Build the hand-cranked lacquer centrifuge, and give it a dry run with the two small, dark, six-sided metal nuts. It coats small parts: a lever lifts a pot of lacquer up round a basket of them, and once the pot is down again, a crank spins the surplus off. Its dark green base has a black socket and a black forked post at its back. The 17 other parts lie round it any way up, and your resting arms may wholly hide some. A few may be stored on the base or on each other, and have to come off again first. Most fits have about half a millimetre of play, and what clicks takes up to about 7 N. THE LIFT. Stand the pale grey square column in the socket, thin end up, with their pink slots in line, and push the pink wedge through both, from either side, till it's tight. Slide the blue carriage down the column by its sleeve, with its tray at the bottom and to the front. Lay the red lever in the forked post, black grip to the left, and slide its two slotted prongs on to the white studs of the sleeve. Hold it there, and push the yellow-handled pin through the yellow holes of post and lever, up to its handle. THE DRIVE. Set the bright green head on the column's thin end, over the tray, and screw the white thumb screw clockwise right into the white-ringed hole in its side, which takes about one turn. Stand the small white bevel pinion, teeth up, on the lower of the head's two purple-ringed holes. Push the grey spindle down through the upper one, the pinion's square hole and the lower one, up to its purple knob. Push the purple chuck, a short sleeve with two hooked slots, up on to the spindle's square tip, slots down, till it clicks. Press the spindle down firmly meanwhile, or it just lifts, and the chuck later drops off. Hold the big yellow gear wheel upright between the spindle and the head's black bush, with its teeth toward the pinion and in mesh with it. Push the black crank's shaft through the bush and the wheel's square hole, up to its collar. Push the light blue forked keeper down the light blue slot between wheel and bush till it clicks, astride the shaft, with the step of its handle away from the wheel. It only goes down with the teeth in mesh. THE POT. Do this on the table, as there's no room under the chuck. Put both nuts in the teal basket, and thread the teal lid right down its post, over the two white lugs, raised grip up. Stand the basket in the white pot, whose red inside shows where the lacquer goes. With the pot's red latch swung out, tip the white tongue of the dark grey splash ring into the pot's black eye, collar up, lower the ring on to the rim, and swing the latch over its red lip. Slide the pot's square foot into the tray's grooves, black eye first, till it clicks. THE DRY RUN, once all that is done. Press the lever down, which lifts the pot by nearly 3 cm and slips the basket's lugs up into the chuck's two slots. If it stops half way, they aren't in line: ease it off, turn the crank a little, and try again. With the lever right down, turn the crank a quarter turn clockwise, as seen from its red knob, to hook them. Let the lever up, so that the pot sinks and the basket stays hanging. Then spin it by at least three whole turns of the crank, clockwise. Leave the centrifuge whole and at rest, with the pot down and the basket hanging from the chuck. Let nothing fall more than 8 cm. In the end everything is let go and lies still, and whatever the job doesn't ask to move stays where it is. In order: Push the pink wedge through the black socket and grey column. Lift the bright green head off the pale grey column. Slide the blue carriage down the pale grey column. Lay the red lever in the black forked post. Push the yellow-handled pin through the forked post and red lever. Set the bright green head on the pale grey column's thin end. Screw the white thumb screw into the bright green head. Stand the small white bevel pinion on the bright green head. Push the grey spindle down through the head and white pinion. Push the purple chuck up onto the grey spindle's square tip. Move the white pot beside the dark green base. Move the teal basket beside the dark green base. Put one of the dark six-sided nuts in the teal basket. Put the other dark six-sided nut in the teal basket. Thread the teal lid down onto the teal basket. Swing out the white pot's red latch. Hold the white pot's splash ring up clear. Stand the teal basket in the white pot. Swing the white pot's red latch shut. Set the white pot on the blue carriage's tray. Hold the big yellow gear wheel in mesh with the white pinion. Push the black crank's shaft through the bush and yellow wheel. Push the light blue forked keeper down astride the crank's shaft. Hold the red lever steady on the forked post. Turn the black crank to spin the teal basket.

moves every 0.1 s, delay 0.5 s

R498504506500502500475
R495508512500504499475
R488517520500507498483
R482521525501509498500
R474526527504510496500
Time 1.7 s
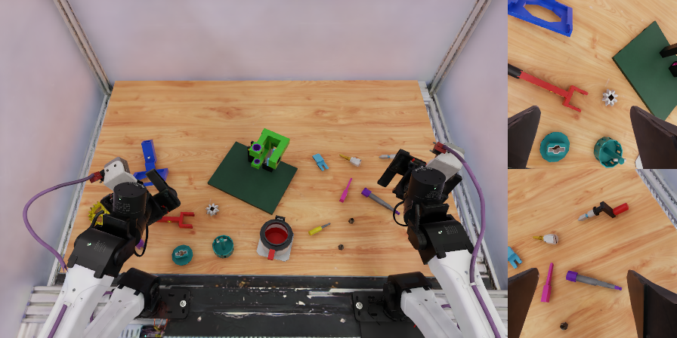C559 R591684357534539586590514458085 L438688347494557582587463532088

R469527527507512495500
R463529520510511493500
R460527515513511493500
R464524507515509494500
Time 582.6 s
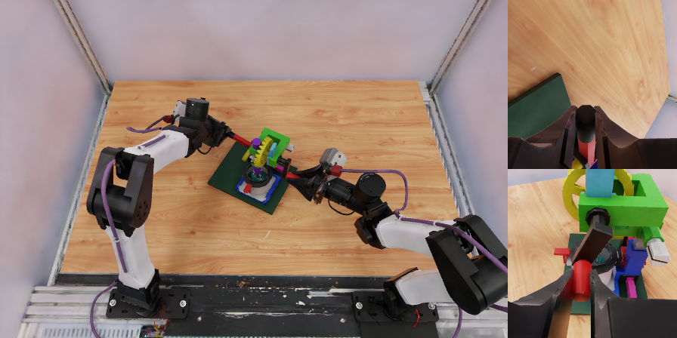C559 R519690361413498550550497587016 L476712414521568570547430554018

R498499497
R498499497
R499499498
hold
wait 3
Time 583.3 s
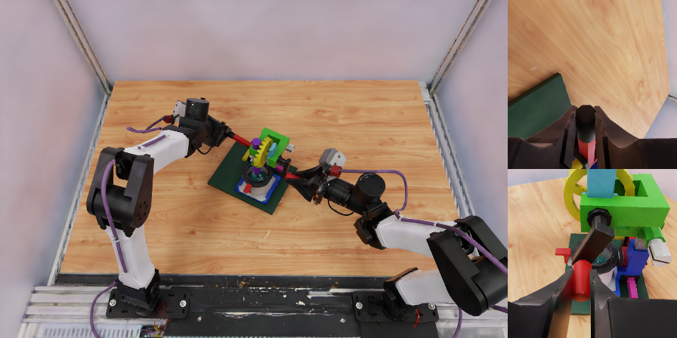C559 R518689361413498550550497587016 L475712414520568570547430554018

hold
hold
hold
hold
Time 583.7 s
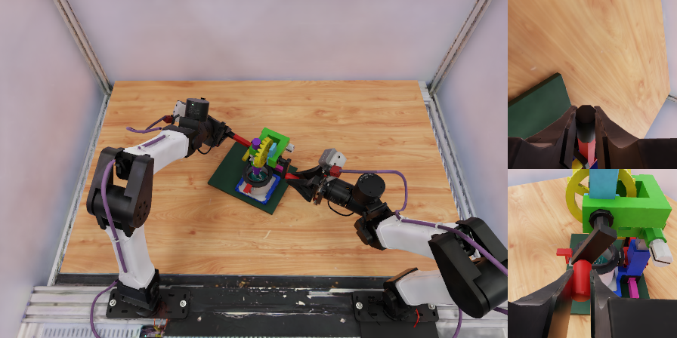C559 R518689360413498550550497587016 L475712414520568570547430554018

hold
L498508497496500498490
L496516495492500495490
L496519495491500492490
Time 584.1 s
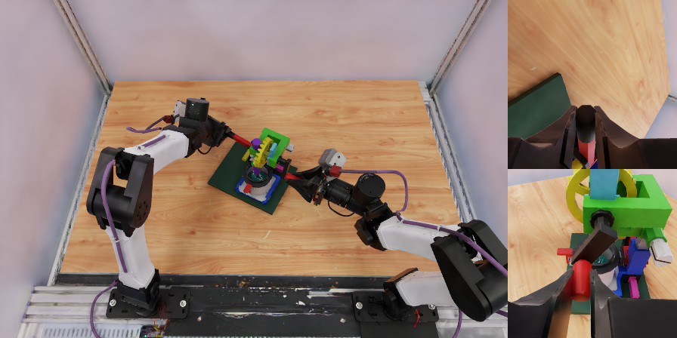C559 R518689360413499550550497587016 L475712414520568570547430554018

L499521494490501490490
L499524495489501487490
L499526495487500486490
L499528495486499485490
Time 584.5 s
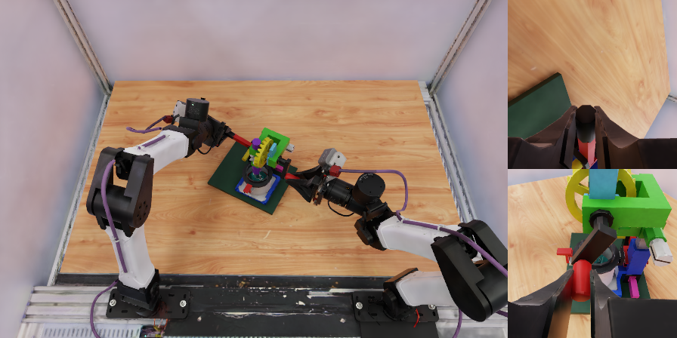C559 R518689360414499550550497586016 L475712414521568570547430554018

L500528494486499485490
L500528494486499484490
L501529494486499484490
L502529494486499484490
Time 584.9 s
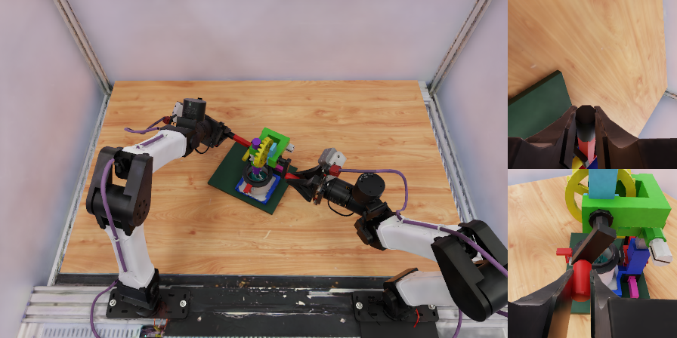C559 R518689360414499550550497586016 L475713414526569568543429555018

L502528493486499484490
L502528493486498485490
L503528493486498485490
L503527493486499485490
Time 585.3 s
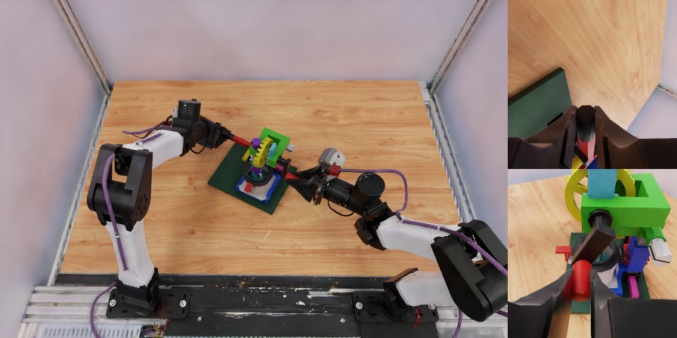C559 R518689360414499550550497586016 L475716414534570564536428560018

L504528493486499484490
L504525493488499487490
L503522493490499490490
L502519494491499493490
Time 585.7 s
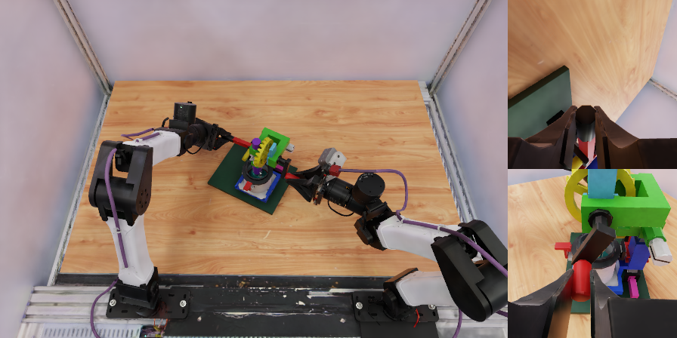C559 R518689360414499551550497586016 L476719414541569559528428564018

L502518494491499495490
L502518494491499495490
L502518494491499495490
L502517494492499496490
